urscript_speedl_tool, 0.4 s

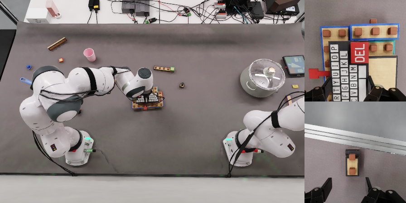R 1169 1139 305, 0 100 0, 18 0 -98, 65. L -53 1146 444, -1 100 1, -6 -1 100, 68. Camera 1214, -1 94 34, 100 1 0

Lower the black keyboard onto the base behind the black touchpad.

speedl(in_tool([0.000, 0.000, 0.000, 0.00, 0.00, 0.00]), a=5) # right
rq_move(68) # right
speedl(in_tool([-0.005, 0.003, 0.004, 0.00, 0.00, -0.02]), a=5) # left
rq_move(177) # left
